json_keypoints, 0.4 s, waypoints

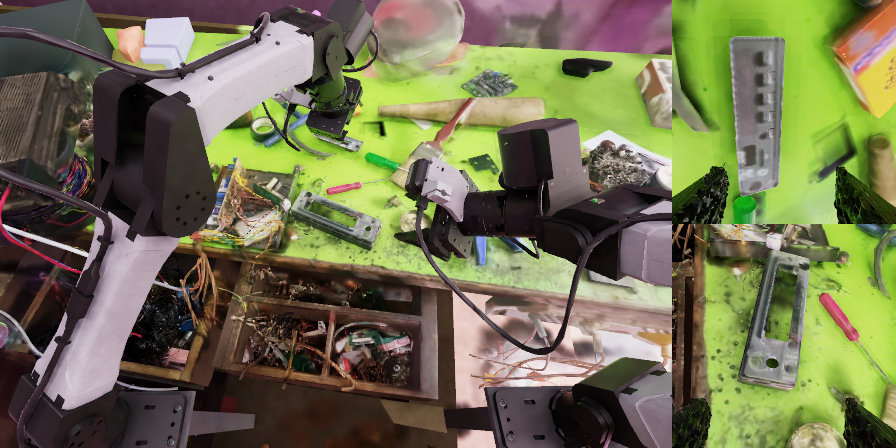R 264 -104 106, 36 70 -62, 93 -31 18, 67. L 497 -9 65, 37 -17 -91, 83 -37 41, 54. Camera 3 8 536, 50 -1 -87, -1 -100 0
{"right": {"points": [221.0, -187.8, 180.4, 223.2, -90.5, 98.1, 303.9, -117.7, 113.6]}, "left": {"points": [452.7, 11.4, 174.2, 527.8, -23.2, 79.7, 465.9, 4.3, 49.5]}}

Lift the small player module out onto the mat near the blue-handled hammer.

{"right": {"points": [220.9, -187.9, 180.3, 223.1, -90.6, 97.9, 303.8, -117.7, 113.4]}, "left": {"points": [447.9, 15.7, 207.4, 528.1, -22.6, 118.7, 467.8, 4.0, 83.9]}}
